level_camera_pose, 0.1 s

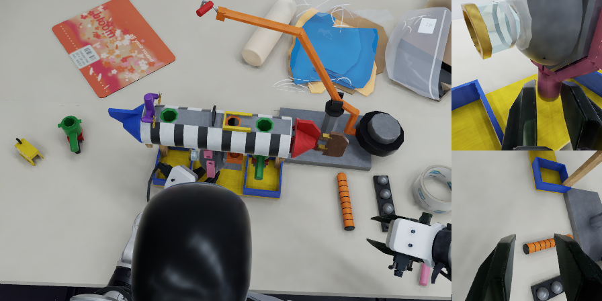R 245 755 282, -67 58 45, 26 -39 88, 30. L -26 849 444, 63 11 77, 77 1 -64, 18. Camera 893, 0 87 50, 100 0 0
R561689320433558545526461588030 L493712361563511577577501436018

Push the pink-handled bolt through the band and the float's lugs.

R563691318440569541511457589035 L493712361563511577577501436005
